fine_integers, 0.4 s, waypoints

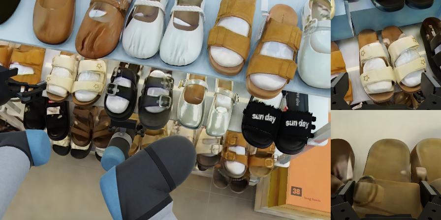R 503 242 86, 73 3 -68, 3 -100 0, 72. L 419 453 540, 68 -18 -71, -25 -97 0, 85. Camera 114 24 1300, 35 7 -93, 20 -98 0
50299,24188,8593,-28619,-424,-12545,7248,41878,45267,54035,27903,-3593,11562,8484

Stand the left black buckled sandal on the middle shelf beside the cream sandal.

50317,24213,8590,-28620,-442,-12540,8496,41886,45272,54027,27901,-3594,11563,8500
